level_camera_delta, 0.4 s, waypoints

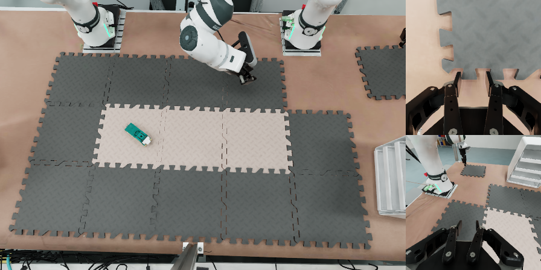R 182 827 536, 66 74 14, 20 1 -98, 42. L 1008 1015 828, 1 99 -12, -100 0 -5, 42. Camera 1041, -1 95 32, 100 1 0

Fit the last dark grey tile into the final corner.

R499500500500500500501 L506508502500501500499
